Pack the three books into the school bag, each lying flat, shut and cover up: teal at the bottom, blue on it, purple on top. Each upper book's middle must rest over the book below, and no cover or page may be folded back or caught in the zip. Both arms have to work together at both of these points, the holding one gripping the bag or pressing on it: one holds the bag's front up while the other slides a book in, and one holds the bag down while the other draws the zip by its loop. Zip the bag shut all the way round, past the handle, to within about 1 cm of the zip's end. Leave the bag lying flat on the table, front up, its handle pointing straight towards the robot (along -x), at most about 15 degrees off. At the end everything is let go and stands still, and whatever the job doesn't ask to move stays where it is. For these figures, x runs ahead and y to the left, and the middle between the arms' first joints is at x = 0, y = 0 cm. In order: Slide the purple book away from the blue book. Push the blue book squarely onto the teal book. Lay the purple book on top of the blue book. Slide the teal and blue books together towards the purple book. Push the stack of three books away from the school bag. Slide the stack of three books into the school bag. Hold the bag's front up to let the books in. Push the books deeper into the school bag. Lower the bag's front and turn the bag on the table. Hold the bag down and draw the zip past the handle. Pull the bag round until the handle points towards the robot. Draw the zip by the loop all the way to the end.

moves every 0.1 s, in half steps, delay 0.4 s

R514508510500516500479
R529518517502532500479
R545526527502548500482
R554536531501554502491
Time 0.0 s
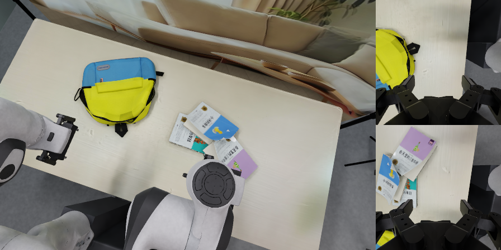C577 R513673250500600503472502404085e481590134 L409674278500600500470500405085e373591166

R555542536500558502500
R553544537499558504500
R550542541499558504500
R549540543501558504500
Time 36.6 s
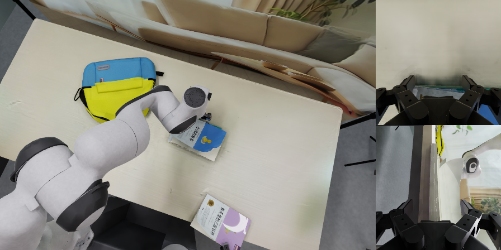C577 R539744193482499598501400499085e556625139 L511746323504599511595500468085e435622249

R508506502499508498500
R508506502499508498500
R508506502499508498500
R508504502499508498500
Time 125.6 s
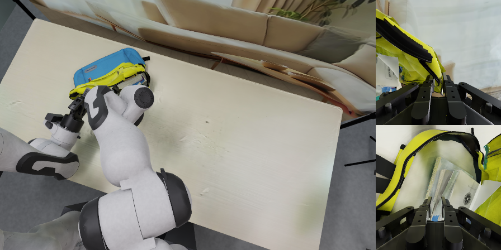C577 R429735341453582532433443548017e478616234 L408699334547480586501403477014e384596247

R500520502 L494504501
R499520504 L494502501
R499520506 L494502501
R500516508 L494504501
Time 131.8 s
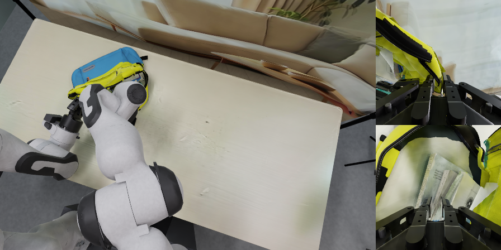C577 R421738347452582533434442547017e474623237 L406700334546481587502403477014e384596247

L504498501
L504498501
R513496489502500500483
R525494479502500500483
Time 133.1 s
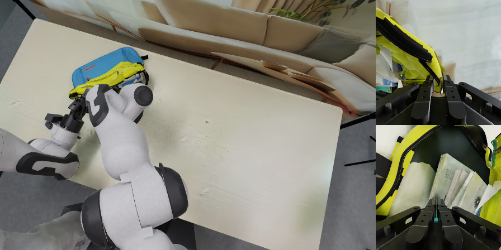C577 R427739344452582532434443548001e477620237 L407700334546481587502403478014e384596247

R566440431507500506499 L496500501e484500500
R572438429509498506499 L496500501
R577438426509496506499
R582436431511482498499 L506510485
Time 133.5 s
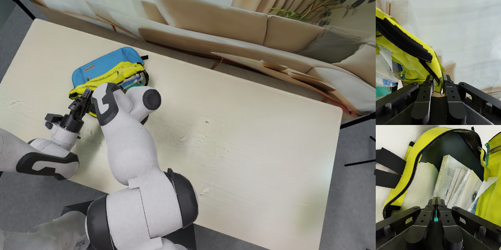C577 R433734341450580534436440547001e482615234 L407700334546481587502403478014e384596247

R585432436513468491499 L513518470
R562448445511472490499 L513518470
R562450457512466484499 L521530464497502503490
R562452465515460481499 L524538460493500504490
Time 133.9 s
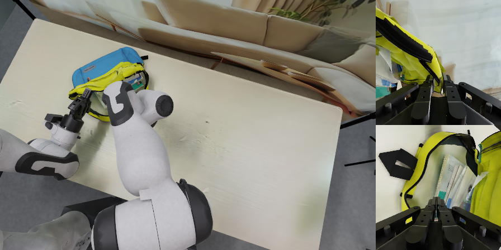C577 R442727337447577536438436545001e488608228 L407700334546481587501403478014e383596247

R555452495518454477499 L528552459484500506490
R549450520518452477499 L528564459477500509490e499498498
R536450548519452480499 L523572462468500513490e501490486
R525454568519454482499 L517578465461498515490
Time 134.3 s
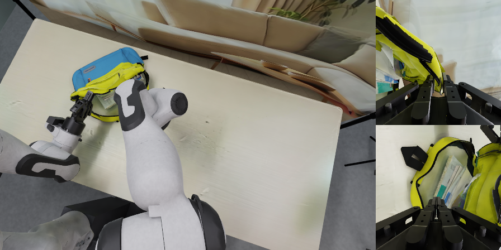C577 R452719334446577534430436532001e492602223 L409702332546482587501402479013e383596247

R515470559515464487499 L503572472466496514490
R498484561515462487499 L495576470459494515490
R483494562516458485499 L491584469453494516490
R455506551516456483499 L487592468447492516490
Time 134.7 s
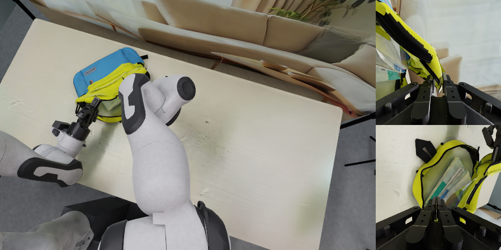C577 R458712338448581528418443510001e494601222 L414707327549490587502401487013e384596246

R433512540516456483499 L486592472445492514490
R413520527516456485499 L489568479459492509490
R408524517516456485499 L489546487472494506490
R406524515518456486499 L488532491483494502490
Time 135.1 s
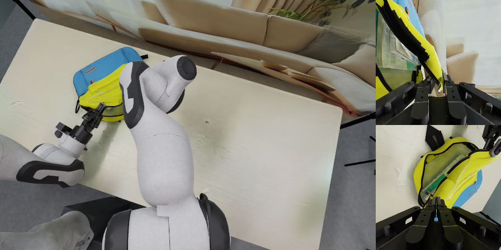C577 R459707347450583524414450492001e494605225 L416715323550508586510401504014e385593242

R412522514518458486499 L488530491485494503490
R441514513515468489499 L488532491487494503490
R451512515512474493499 L488530491487494503490
R459512515512480495499 L488530491487494501490
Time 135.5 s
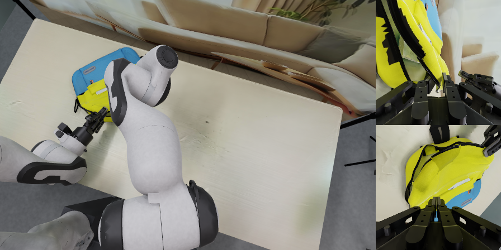C577 R446710350452586519414459471001e490610230 L416721321549523584515403519014e386591238

R462512514510482494499 L488530491487494501490
R469510511509486496499 L488530491487494501490
R473510510507490498499 L488530491487494503490
R477508509506492499499 L488530491487494503490
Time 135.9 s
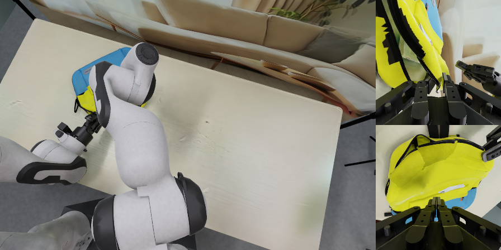C577 R435713351455588516417465456001e485614233 L416721321549524584515403519014e386591238

R481508510506494501499 L490528491489494502490e491504510
R481508510506496501499 L490528491489494502490e489506512
R481506510506496501499 L490528491491496502490
R481506510506498501499 L488528491491496504490
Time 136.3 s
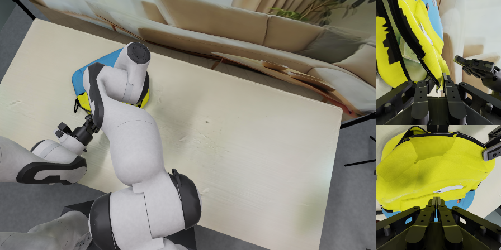C577 R430715352456588515419468451001e483616235 L416721321549525584515403520014e386591238

R481506512506498499499 L488528491493496504490
R485502511506498499499 L488528491493496504490
R491500510 L488528491493496504490
R495498511 L488528491493496504490
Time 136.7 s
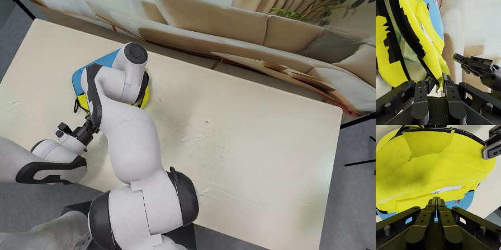C577 R427716352456588515419468451001e482617235 L416721321548525584514403521014e385591238

R500496510 L488528491493496504490
R500496510 L488528491493496504490
R500498508 L488528491493496504490
R498498508 L488528491493496504490
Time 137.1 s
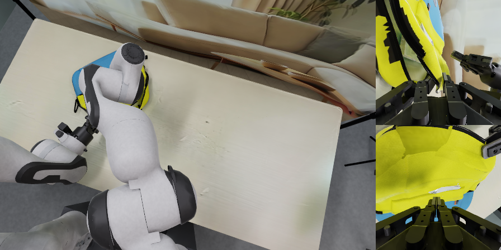C577 R425717352456588514420468449001e481618236 L416721321548525584514403521014e385591237

R498498508 L487528493493498504490
R498498508 L487526493493498504490
R498498508 L487526493495498505490
R498496508 L487526493495498505490
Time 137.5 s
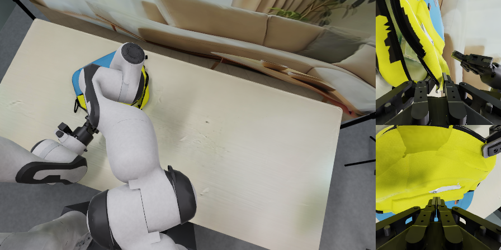C577 R425717352456588515420468450001e481618236 L416722321548526584514403522014e385591237

R498498508 L487526493495498505490
R497498505 L487524493495498505490
R497498503 L487524493495498505490
R497498503 L487524493495498503490
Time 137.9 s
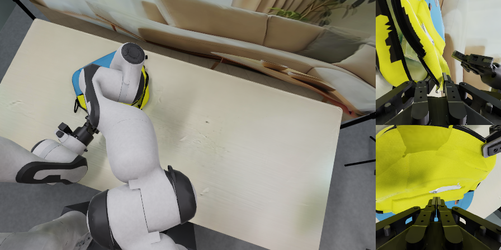C577 R426717352456588515420468450001e481618236 L416722321548526584514403522015e385591237

L487524493495498503490
L487524493495498503490
L487524493495498503490
L487524493495498503490
L487524493495498503490
L487524493495498503490
L489522493495498503490
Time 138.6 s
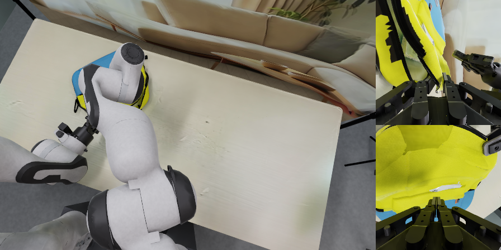C577 R425717353456588516419469449001e480618236 L416722321548526584514404522015e385591237

L491520494
L493520494
L493520494
R500514500 L495516495
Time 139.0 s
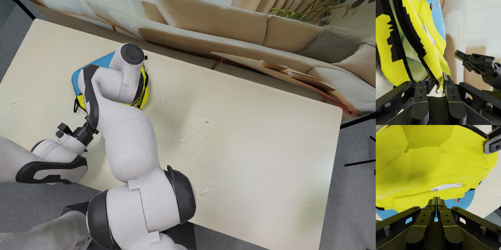C577 R425716353456588517419469449001e480619236 L416722321547527584514404523015e385591238

R498528501 L499510498
R497542503 L502506499
R495548505 L506500499
R494546507 L504500499
R492538508 L504498499
